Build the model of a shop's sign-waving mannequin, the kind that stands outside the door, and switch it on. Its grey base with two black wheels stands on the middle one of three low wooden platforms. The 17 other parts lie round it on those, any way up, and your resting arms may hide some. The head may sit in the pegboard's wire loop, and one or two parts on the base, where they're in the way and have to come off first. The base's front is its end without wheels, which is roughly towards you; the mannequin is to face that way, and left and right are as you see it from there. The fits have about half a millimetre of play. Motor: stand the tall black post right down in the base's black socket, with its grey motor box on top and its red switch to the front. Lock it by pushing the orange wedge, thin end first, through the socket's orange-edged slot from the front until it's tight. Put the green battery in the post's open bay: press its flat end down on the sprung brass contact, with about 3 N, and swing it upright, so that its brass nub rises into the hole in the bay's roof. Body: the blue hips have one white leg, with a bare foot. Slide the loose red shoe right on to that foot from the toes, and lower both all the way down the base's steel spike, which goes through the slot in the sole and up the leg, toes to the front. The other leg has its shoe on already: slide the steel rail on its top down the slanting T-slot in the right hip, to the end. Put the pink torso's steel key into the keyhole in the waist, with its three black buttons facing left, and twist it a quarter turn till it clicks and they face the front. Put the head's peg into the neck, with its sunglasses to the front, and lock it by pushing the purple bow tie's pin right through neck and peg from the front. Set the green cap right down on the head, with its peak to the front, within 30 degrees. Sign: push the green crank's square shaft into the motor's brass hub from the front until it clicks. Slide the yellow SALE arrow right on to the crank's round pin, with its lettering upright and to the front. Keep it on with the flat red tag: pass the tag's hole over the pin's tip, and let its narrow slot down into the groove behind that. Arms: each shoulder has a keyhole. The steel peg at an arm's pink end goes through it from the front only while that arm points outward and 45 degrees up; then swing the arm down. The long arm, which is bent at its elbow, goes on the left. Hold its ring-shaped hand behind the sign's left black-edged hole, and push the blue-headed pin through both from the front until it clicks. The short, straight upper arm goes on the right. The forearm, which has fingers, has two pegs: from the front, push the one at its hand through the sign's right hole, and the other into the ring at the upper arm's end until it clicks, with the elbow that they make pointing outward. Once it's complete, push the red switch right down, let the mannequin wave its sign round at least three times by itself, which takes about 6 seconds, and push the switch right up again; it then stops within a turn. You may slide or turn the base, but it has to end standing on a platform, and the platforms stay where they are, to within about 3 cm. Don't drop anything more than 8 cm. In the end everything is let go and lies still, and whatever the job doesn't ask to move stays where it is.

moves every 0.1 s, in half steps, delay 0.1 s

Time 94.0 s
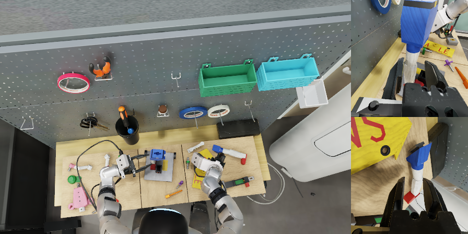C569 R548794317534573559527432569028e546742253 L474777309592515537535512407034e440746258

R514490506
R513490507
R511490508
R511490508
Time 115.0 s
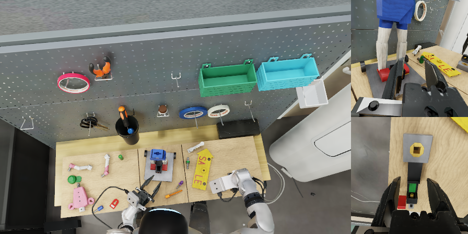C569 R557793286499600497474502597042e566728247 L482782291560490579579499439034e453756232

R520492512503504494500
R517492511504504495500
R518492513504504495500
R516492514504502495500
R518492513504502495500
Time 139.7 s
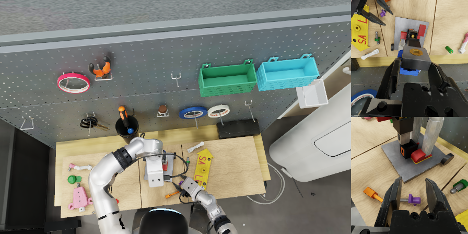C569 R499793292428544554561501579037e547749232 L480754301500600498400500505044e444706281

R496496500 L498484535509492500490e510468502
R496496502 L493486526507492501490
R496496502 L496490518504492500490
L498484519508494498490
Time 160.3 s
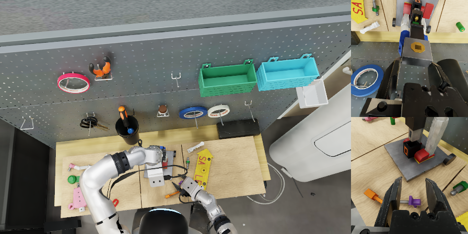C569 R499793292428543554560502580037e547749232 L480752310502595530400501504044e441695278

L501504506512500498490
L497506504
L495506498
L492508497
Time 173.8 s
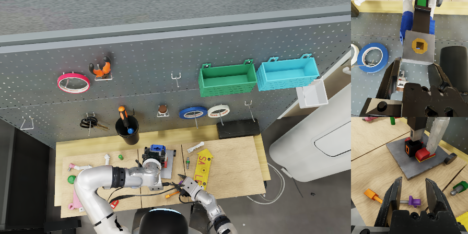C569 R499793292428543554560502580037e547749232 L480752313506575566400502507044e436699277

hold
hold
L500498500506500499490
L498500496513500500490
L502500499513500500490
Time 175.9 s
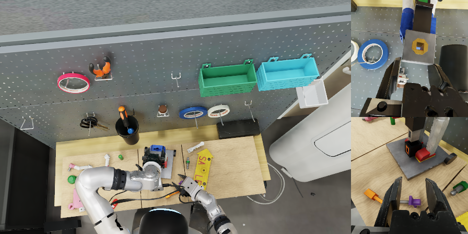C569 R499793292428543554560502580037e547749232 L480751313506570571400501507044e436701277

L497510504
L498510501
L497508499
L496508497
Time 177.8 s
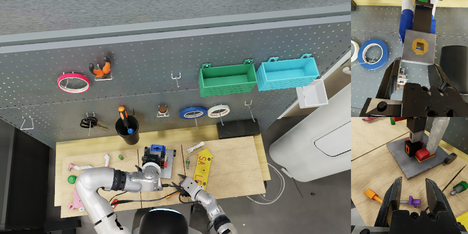C569 R499793292428543554560502580037e547749232 L480752313506567574400501508044e435703277

L499488503507500496490
L496492500505500497490
L496492505
L497494511
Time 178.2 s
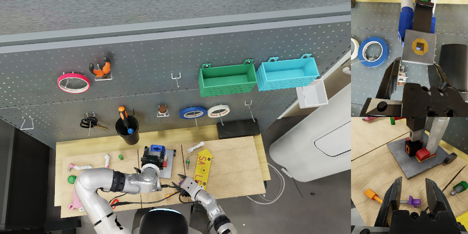C569 R499793292428543554560502580037e547749232 L479752313507565575400502508044e435703277

L503494514
L506494515
L511496508
L514494502
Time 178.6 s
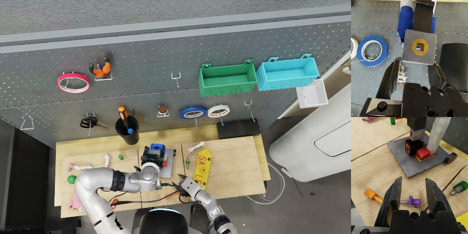C569 R499793292428543554560502580037e547749232 L479752315507565576400501508044e435703277

L513494495
L512492492
L508492489
L505492488
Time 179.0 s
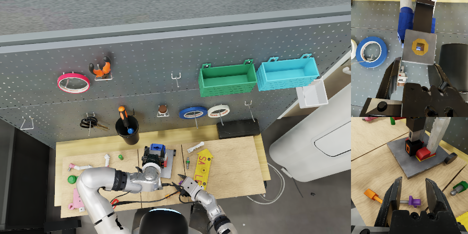C569 R499793292428543554560502580037e547749232 L480753314505565576400500507044e436703277

L502492495
L497492499
L497496504
L496498509
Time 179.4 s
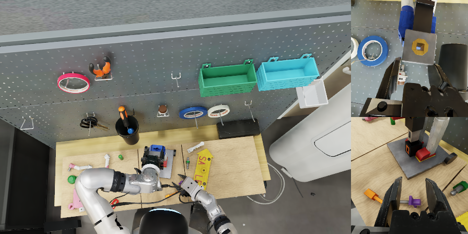C569 R499793292428543554560502580037e547749232 L479752313507564576400502508044e435703277

L499500507
L502502504
L504504500
L506504499e513496507
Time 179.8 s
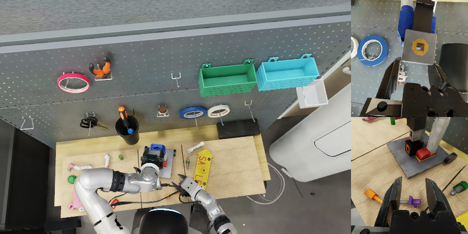C569 R499793292428543554560502580037e547749232 L479752314507564576400502508044e435703277

L507500501e512494505
L504500500
L504498500
L504498500
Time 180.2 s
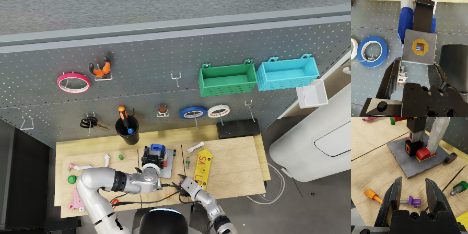C569 R499793292428543554560502580037e547749232 L480753314507564576400501508044e436703277

L504498500
L504498500
L504498500
L504498500
L504498500
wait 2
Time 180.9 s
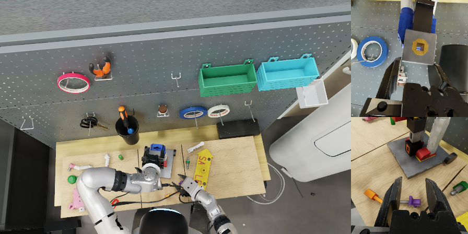C569 R499793292428543554560502580037e547749232 L480753314506564576400501507044e436703277

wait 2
L503492501504502500490
L501486502508502498490
L502480504511504499490
L501476506514504497490
L499480507511502499490
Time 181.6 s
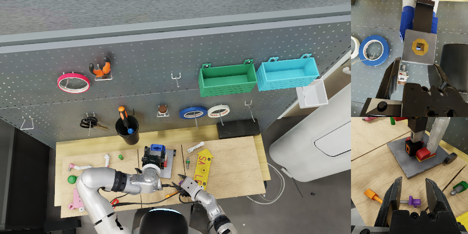C569 R499793292428543554560502580037e547749232 L480752314508563578400501509044e436703277

L499482507511500499490
L497488508506498499490
L498488505506498499490
L498490505
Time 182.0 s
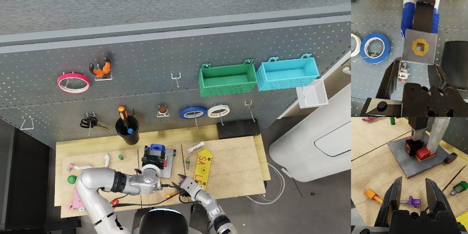C569 R499793292428543554560502580037e547749232 L480751314509561579401502510044e436703277

L498490505
L498490505
L498490505
L498490505
L498490505
L498490505
L498490505
L498492505
L499494503
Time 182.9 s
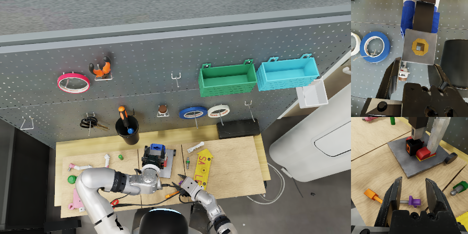C569 R499793292428543554560502580037e547749232 L480750315509560580400501510044e436703277

L499496503
hold
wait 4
L497498504506502499490
L497500506513502500490
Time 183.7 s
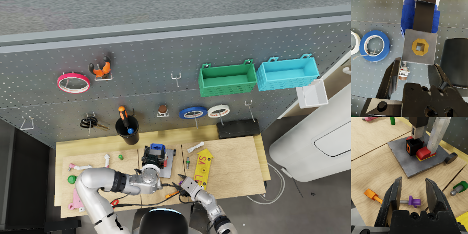C569 R499793292428543554560502580037e547749232 L480749315509559581400502510044e435703277

L497504504511502499490
L499508498
L498510496
L497510495
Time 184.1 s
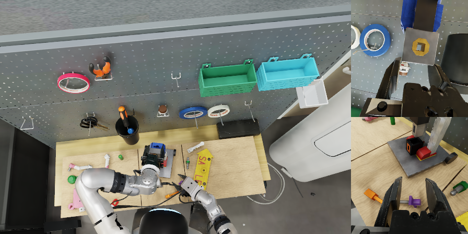C569 R499793292428543554560502580037e547749232 L480748316510553584401502510044e435704277

L497510495
L497512495
L497512495
L497512495
L497512495
L497512495
L497512495
L497510495
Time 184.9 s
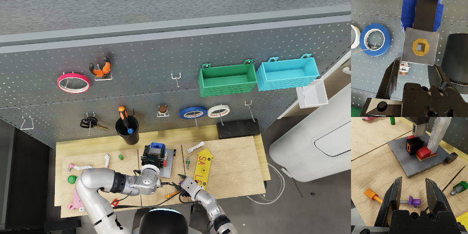C569 R499793292428543554560502580037e547749232 L480748316510553584401503510044e435704277

L497510495
L498510496
L498510496
L499508498505500502490
L498506501516498501490
L498502501515498499490
L499498503509500500490
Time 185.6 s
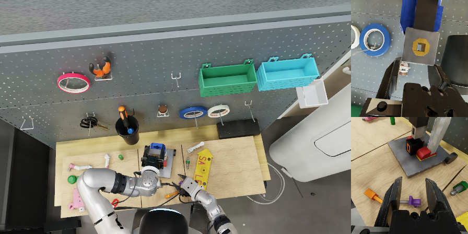C569 R499793292428543554560502580037e547749232 L480749316510548587401502510044e436706277

hold
hold
hold
L498498501509500500490
L498496501515502499490
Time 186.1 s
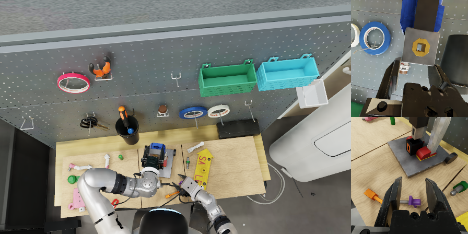C569 R499793292428543554560502580037e547749232 L480749316510547588401502511044e436707278

L498496501512500498490
L501500497504500500460
L500514491495502503479
L502516490493502504500
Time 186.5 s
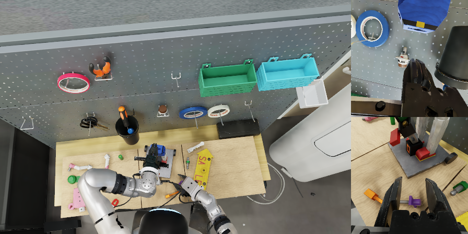C569 R499793292428543554560502580037e547749232 L479747318510538592400503509000e436708277

L500516491493502504500
L501516488493502504500
L501516488493502504500
L501516488493502504500
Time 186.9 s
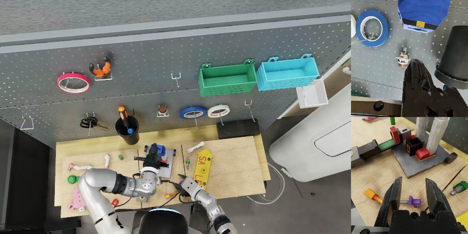C569 R499793292428543554560502580037e547749232 L479747318510538592400502510000e436708277

L502516490493502504500
L502516490493502504500
L500514491494502501500
L500514491494502501500
L500514491494500501500
L502514490494500501500
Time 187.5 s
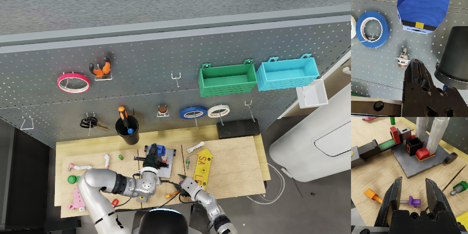C569 R499793292428543554560502580037e547749232 L479747318510539592400502510000e436708277

L502514490494500501500
L503512492494502501500
L503512492
L501512493
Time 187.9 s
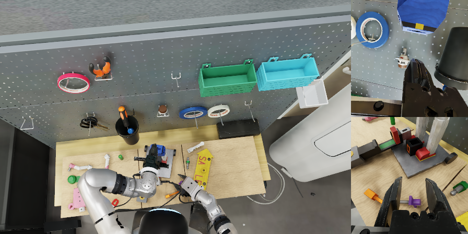C569 R499793292428543554560502580037e547749232 L480747318510539592400502510000e436708278

L500512491
L498512492
L500512491
L500512491
L501512493
L501512493
L491520469478502505514
L480528445462502509510
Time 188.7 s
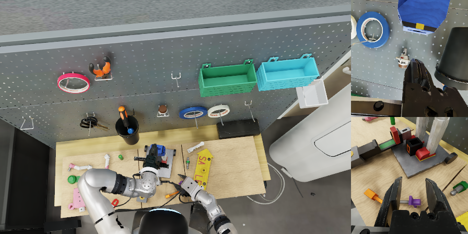C569 R499793292428543554560502580037e547749232 L479747317510540591401502510002e435707277

L472550415441502512517
L471572400428506513510
L471600405426506514517
L469618415428508513511
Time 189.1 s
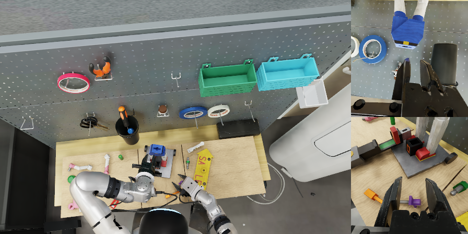C569 R499793292428543554560502580037e547749232 L474755305508568573401500510023e431704274

L473632422431508511516
L466632425433506510511
L466632425433506510509
L466630425434506512500
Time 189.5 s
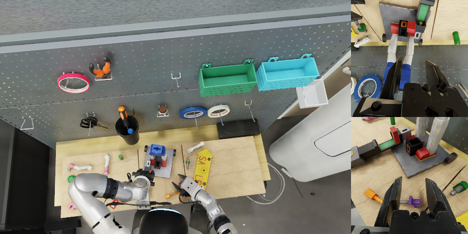C569 R499793292428543554560502580037e547749232 L469776294507590544401500515039e430707274

L470608434442506510500e510542506
L473584444453504509500e509538504
L486546464471500504500
L495520478485500501500
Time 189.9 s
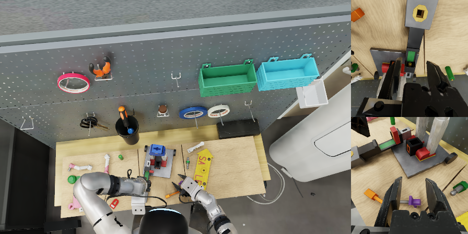C569 R499793292428543554560502580037e547749232 L465791287503598520402499518040e431712274

L499508480491498500500
L500508478491500500500
L500508478491500500500
L500508478491500500500
L501508479491500500500
L501506479491500500500
L501506479491500500500
L501506479491500500500
L501506479491500500500
L499506480491498500500
L499506480491498500500
L500506482491498500500
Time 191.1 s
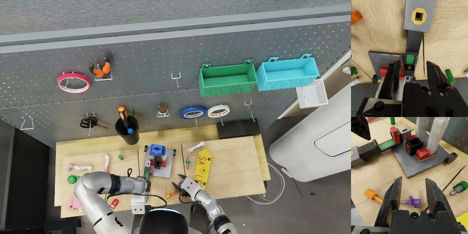C569 R499793292428543554560502580037e547749232 L465791287503598519402499518040e432713275

L500506482493500499500
L502506481493500499500
L502506481493500499500
L501506479491500500500
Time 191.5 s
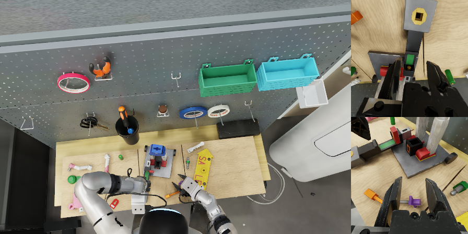C569 R499793292428543554560502580037e547749232 L465791287503598519402499518040e432714275

L501506479491500500500
L502522481491500500500
L502534486491498500500
L503540487493498499500
L499536489494498501500
L498528488494498501500
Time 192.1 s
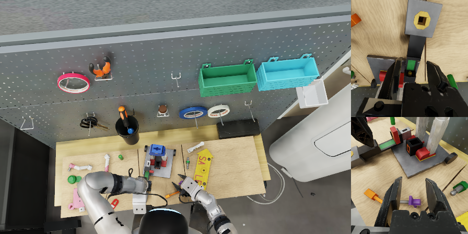C569 R499793292428543554560502580037e547749232 L466796287503598518401500517040e434716275

L498524488494500501500
L497524486494500501500
L499524485492500502500
L498524483492500502500
